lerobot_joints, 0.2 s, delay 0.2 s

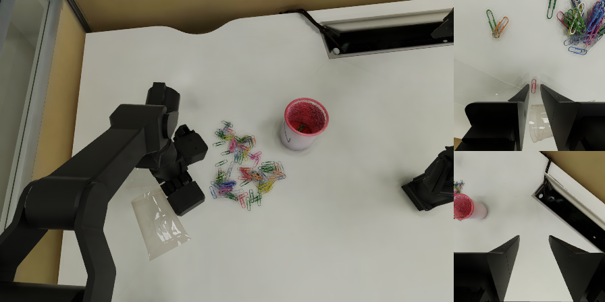R joints -31 82 81 -79 -16 -52, 255 -411 216, 30 15 -94, 37 -93 -3, 50. L joints -28 103 60 -49 0 53, 257 174 23, -2 1 -100, -99 -16 2, 18. Camera 49 141 598, 36 -16 -92, -43 -91 0
{"right_j1.pos": -31.3, "right_j2.pos": 81.8, "right_j3.pos": 81.4, "right_j4.pos": -79.0, "right_j5.pos": -15.9, "right_j6.pos": -51.5, "right_grip.pos": 58, "left_j1.pos": -27.9, "left_j2.pos": 102.6, "left_j3.pos": 59.9, "left_j4.pos": -49.0, "left_j5.pos": -0.2, "left_j6.pos": 53.0, "left_grip.pos": 21}

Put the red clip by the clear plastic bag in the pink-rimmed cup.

{"right_j1.pos": -31.3, "right_j2.pos": 81.8, "right_j3.pos": 81.4, "right_j4.pos": -79.0, "right_j5.pos": -15.9, "right_j6.pos": -51.5, "right_grip.pos": 58, "left_j1.pos": -27.3, "left_j2.pos": 102.1, "left_j3.pos": 59.4, "left_j4.pos": -48.8, "left_j5.pos": -0.2, "left_j6.pos": 53.8, "left_grip.pos": 20}
